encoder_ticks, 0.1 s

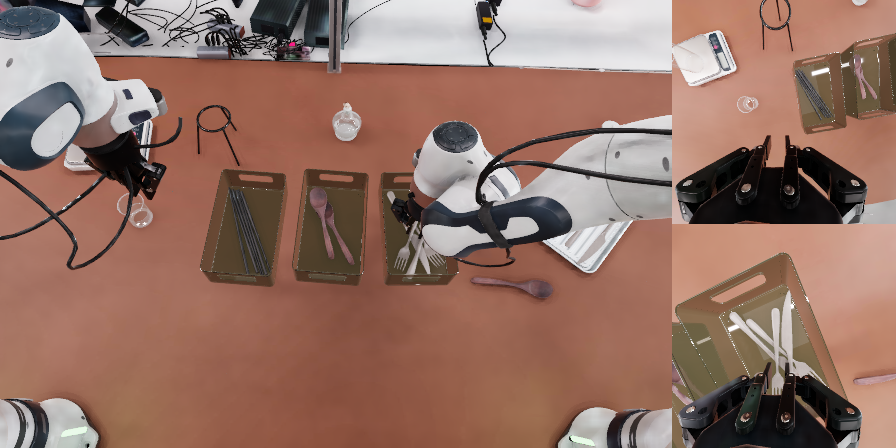R joints 26 23 11 -126 -10 150 67, 439 -189 47, 2 0 -100, -38 -92 0, 25. L joints -11 -17 -14 -139 -4 122 -8, 403 345 264, 0 0 -100, -24 -97 0, 27. Camera -5 5 961, 45 -1 -89, 1 -100 2
2347,2314,2170,612,1938,3753,2805,25,1927,1857,1889,470,2004,3435,1959,27

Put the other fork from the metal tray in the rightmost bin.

2332,2241,2187,601,1975,3685,2776,24,1927,1857,1889,470,2004,3435,1959,27
